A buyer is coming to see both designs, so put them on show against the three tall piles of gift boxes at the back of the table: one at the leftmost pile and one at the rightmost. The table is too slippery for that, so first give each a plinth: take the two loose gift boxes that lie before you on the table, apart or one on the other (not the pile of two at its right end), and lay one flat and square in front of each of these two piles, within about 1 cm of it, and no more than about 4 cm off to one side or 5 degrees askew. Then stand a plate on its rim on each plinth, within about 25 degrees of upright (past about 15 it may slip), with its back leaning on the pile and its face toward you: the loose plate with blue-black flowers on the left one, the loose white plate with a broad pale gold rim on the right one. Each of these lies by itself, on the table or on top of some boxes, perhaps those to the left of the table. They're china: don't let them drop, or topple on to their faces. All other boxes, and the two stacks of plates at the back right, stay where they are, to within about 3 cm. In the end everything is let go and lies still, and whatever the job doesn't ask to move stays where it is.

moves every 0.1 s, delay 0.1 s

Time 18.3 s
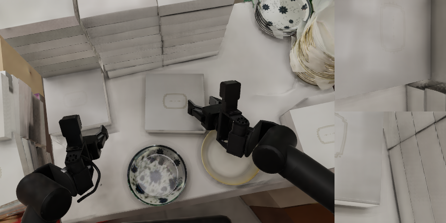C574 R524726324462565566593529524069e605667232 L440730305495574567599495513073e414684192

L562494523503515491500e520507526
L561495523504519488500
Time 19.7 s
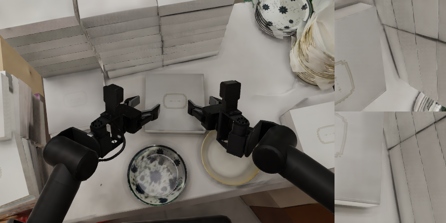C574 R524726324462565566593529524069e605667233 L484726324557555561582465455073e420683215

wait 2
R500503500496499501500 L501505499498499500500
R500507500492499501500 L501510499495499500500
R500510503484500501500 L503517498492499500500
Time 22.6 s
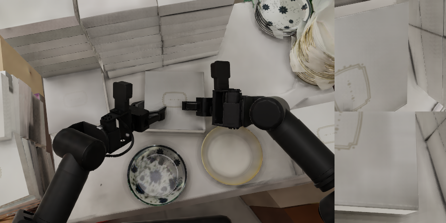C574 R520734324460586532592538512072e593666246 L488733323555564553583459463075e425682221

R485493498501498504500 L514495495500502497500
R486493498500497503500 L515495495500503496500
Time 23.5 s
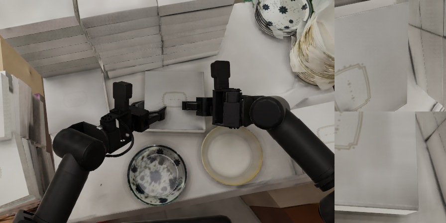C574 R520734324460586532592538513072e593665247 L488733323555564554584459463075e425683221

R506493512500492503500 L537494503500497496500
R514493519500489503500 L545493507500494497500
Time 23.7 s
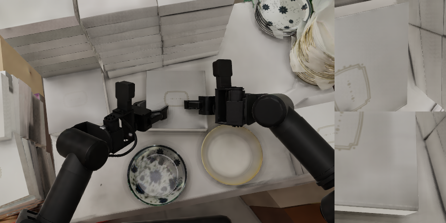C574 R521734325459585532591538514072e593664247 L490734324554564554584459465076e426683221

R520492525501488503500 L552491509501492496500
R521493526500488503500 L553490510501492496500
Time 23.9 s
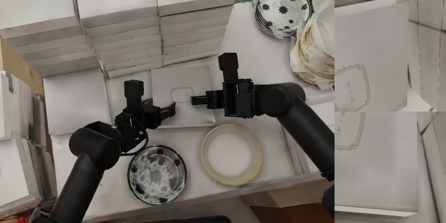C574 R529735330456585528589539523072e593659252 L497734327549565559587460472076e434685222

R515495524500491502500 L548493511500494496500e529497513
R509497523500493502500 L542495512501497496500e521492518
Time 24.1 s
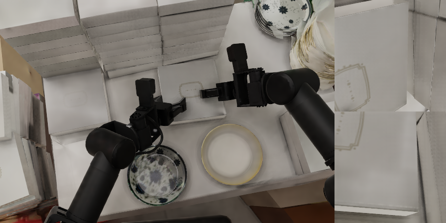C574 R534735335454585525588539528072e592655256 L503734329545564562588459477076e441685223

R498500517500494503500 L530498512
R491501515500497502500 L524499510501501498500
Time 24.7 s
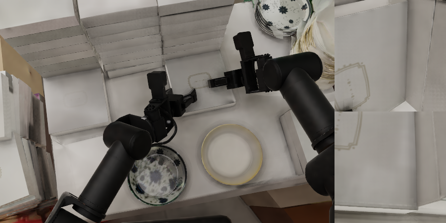C574 R542738345454586523587538532072e580649265 L511737337543563565589457483076e446681231

R501500504 L498503502
R500499504 L500502501
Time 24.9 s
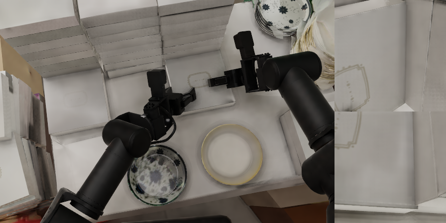C574 R542739346454586523587539532071e578649265 L511737338543564564589458482075e446680234

R499499502
Le495497504
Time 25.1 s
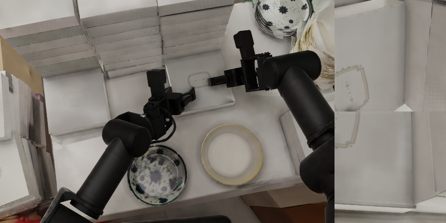C574 R542739346454586523587539532070e577648266 L510737339543564564589458482074e445680234

R502498501 L499500498e491497504
R504497501 L497499497
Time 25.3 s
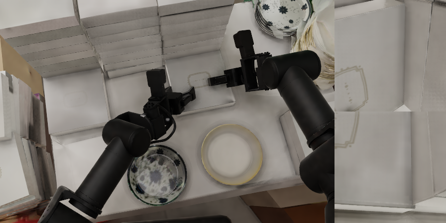C574 R542739347454586523587538532070e577648266 L510737339542564564589458483074e445679235

R505496501 L495498498
R505495501 L495497498
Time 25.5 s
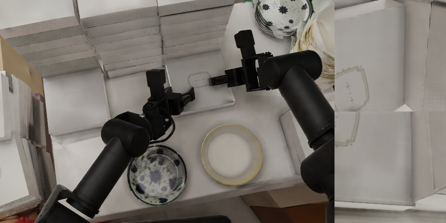C574 R542738346454586523587538532069e577648266 L510737338542564564589459482073e443679235

R504490500 L496492496
R502486498 L497487495e485498501
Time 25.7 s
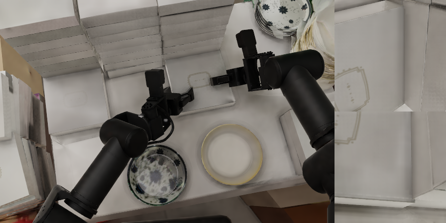C574 R544737346454586523587538532069e579648265 L509736338542564564589459482073e442679234

R506478490498496500490 L492479487498499498490e475499496
R509474480496492501490 L487475478497500498490
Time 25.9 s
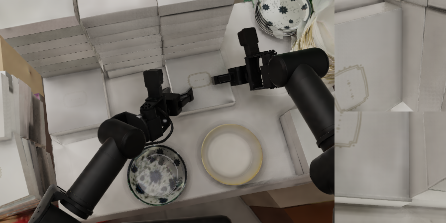C574 R544734345454586522587538532068e583647265 L508733336542564564589458483072e438679233

R518477471492484500465e518487498 L478483463493499496460
R524484462488477500469e508484503 L469491454489497495462
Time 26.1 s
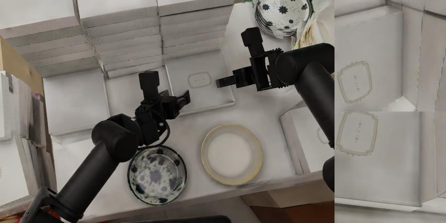C574 R548730340452587514583540538056e588645264 L505728330544565562588456484059e432680230

R526490458486474500480 L462499448487497494474
R533495454485471498495 L462499446487497493492
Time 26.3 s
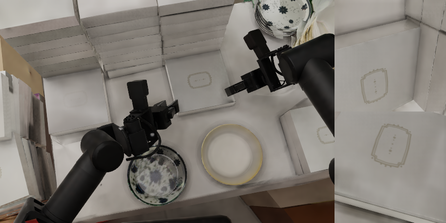C574 R552727331450586496575546548034e589642265 L499727320545569557587451490033e424681223

R533498454486471497500 L460502445486496494500e467502453
R531500455487473498500 L461502444486496493500e469498452
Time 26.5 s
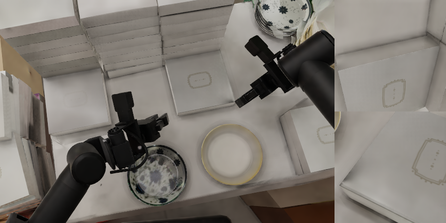C574 R559726321453585476563551558031e590639265 L491726308548571551584446497028e417682214

R520506464490481498500 L461502445486496493500
R511512472493487498500 L459503444486496494500
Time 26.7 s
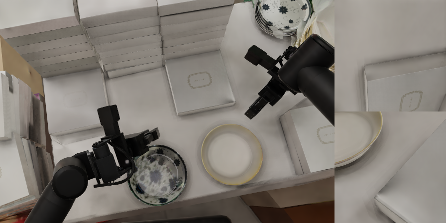C574 R565726313460583461553556563031e591638265 L484726297551573545581441504028e411681204

R501511483496493500500 L461502444486496494500
R498511490 L460502444486496494500
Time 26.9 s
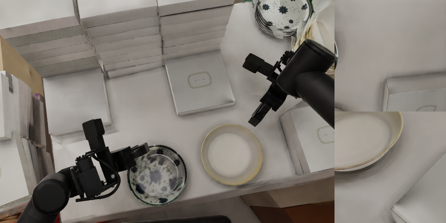C574 R566728308464581454549558565031e592639265 L477727285554575539577438512028e404677195

R497506496 L463503447486497494500
R498502498 L465505449486497495500e475470464
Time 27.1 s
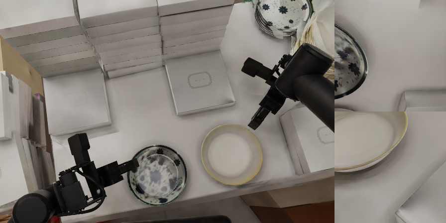C574 R566730307465581453549558565031e592640264 L469727273557575534574435520028e397671186

L478509463490497497500e488483474
L490513476493498497500
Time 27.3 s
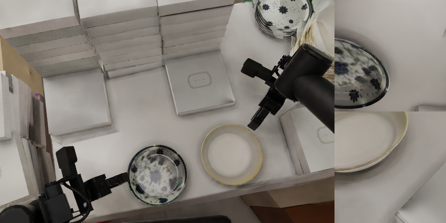C574 R566730306465581453548558565031e592640264 L464728264559576528571435526028e393666180

L501511490496499498500
L504511499
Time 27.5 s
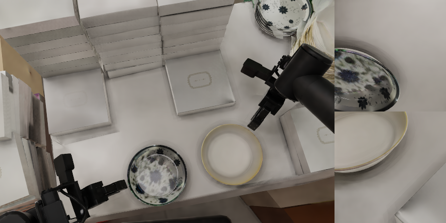C574 R566730306465581453548559565031e592640264 L462730260560575526570434529028e393665177

L506506501
L503502500
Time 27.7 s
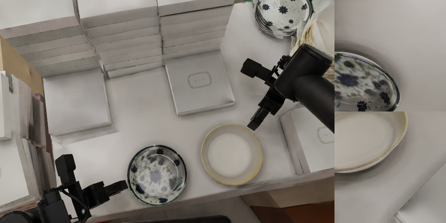C574 R566730306465581453548559565031e592640264 L463732260560576526570435530028e393666178

hold
hold
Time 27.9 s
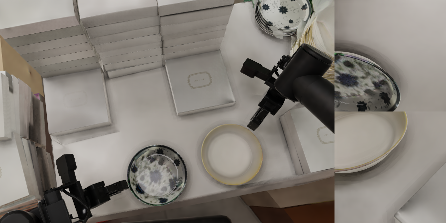C574 R566730306465581453548559565031e592640264 L463732260560576526570435530028e394666178

hold
hold
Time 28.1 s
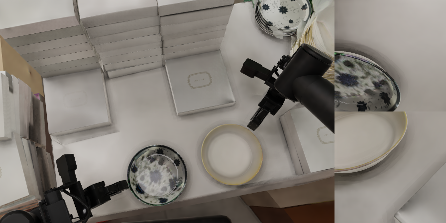C574 R566730306465581453548559565031e592640264 L464732260560576526569435530028e394666178

hold
hold
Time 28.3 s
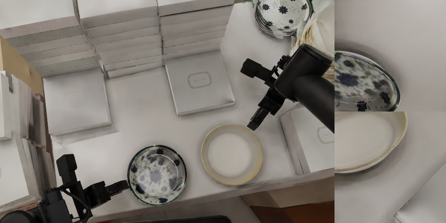C574 R566730306465581453548559565031e592640264 L464732260560576526569435530028e394666178

R498503499 L502503499
R496506497 L505506498
R493512494 L510511498
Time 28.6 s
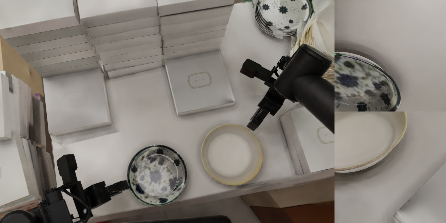C574 R565731306465581453548558565031e592640264 L464733260560576525569435530028e394667178

R491517491 L514515499
R491518489 L516516501
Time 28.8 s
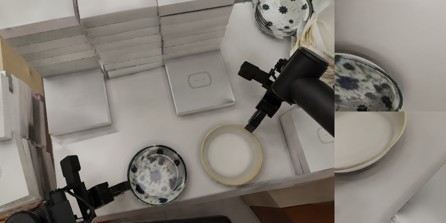C574 R564733305465581454548558565031e591641264 L465735260560576525570435530028e395668178

R491518489 L515515503
R493514492 L512511504
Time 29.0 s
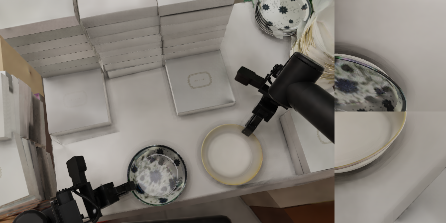C574 R562738303465581454548558565031e591644263 L469739260560576525570435531028e398671179

R494510493 L509509503
R497505497500500500469 L505505502500500499472
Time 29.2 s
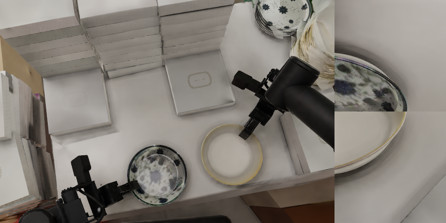C574 R561740301465581453548559565031e590645263 L471741260560576525569435531028e400673179

R499502499500500500469 L503502501500500499472
R500501500500500500481 L501500500500500500484
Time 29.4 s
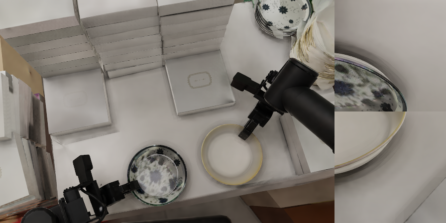C574 R560741300465581453548559565019e590646263 L472742261560576525569435531017e401674180

R500500500500500500495
R500496500500500500495 L501497499
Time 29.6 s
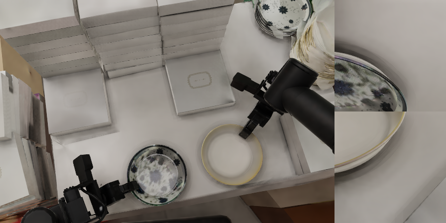C574 R561741300465581453548558565006e590646263 L472742261561575525569434531004e401674180

R500492500500500500495 L501493500
R499484501 L501484500
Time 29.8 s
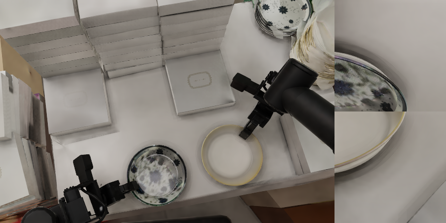C574 R561741300465581453549558565006e590646262 L472742261560576525569435531004e401674180

R499477503 L501476502
R499479504 L500478503
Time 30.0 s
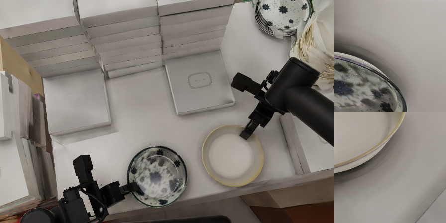C574 R561739299466581453549558565006e592644262 L472740260560576524570436531004e400673180

R499484504 L500484503
R499491502 L500491502
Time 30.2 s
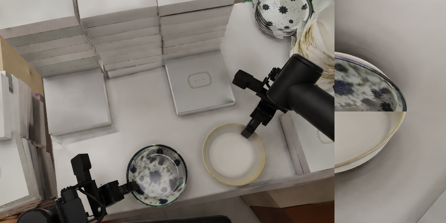C574 R561735300466581453549558565006e594641262 L472736260560576524570435531004e399672179

R499495502 L501494502
R499497502 L500496502
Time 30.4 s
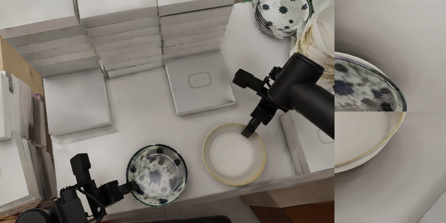C574 R561734300465581453549558565006e595641262 L472735260560576525570435531004e399672179

R499497502 L500496502
R499497502 L500497502
R500498502 L501497502
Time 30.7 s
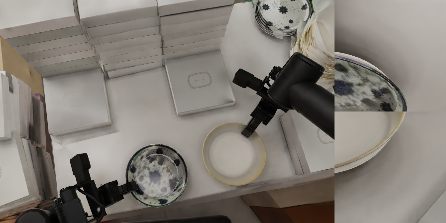C574 R560733300465581453549558565006e595641262 L472735260560576525570435531004e399672179

L501497502
L501498501
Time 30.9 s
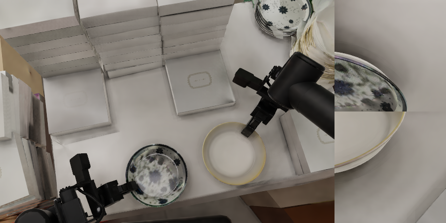C574 R560733300465581453548558565006e595641262 L472734261560576525569435531004e399672179

hold
hold
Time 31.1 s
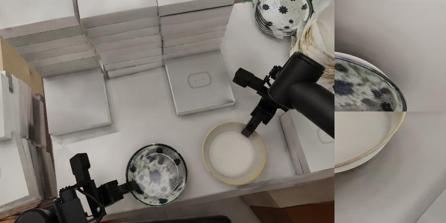C574 R560733300465581453548558565006e595640262 L472734261560576525569435531004e399672179

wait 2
R498494505504500501495 L496495506503501502498
R496489510507500501495 L491491511505503504498
R492476521514500502495 L481481523510507508498
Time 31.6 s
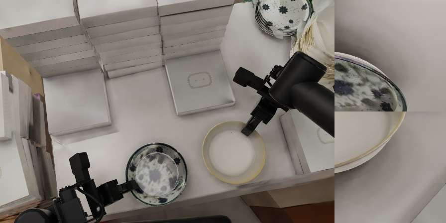C574 R560732302465583456548556567006e597639262 L471733262560576526570435529004e398671180

R488467529520499503495 L473474533514510511498
R485459538526499505495 L467468542518511513498
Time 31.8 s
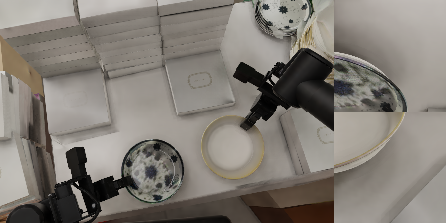C574 R558727306464587466547548574006e601637260 L467729266556578528576438519004e395669183

R483458541529498505495 L465466545519512514498
R482460544531498505495 L463467547519513515498
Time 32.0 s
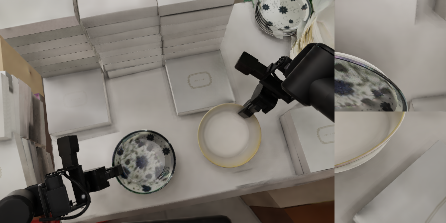C574 R556721313461590479546538580006e605634258 L462724272553579532581442509004e392666187

R481463545532499506495e516505482 L462469548520513515498
R481466544531499506495e513511483 L460472549521512516498
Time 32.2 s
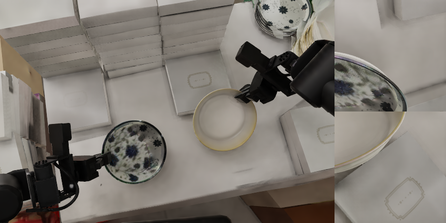C574 R551710325457590506543515589006e610633254 L453716283546580539588454489004e388661194

R481469543531499505495 L460474549520512516498
R481472543532498505495 L460474549520513516498
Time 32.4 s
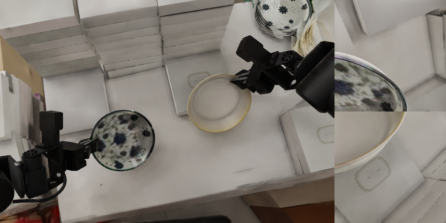C574 R547703335453584526542496590006e613635251 L444710293541578546591468474004e385657198

R482476543532498505495 L461475547520513516498
R484486541528499505495 L462476546520513515498e493484510
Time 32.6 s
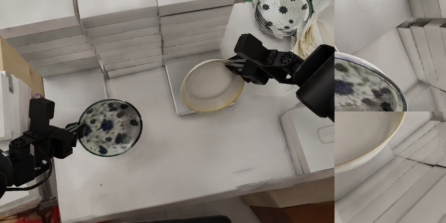C574 R543697345448573545542476588006e613637250 L436705302537576554591483461004e383653201

R485493539525500504495 L461478546520513515498e495487508
R489502534517500503495e481524507 L460482546520512516498
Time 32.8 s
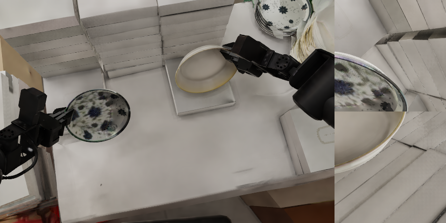C574 R539693354445560558542460581006e612640250 L428700312535571561587500450004e382650203

R492508530509500502495e477522510 L459486547520512516498
R495510524504501502495 L462492545518512515498
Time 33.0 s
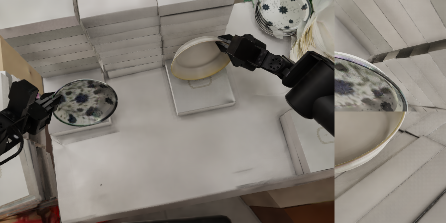C574 R537694359444554563542453577006e609644251 L422696319533567566582514445004e381648204

R497511518 L463495544516510514498
R498509512 L474501539511507509498
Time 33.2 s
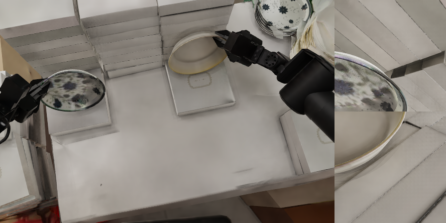C574 R536696364443551565543451576006e604647253 L414694328533562572574531440004e382648206

R499506507 L480506536508503506498
R498503504 L489509528504501503498
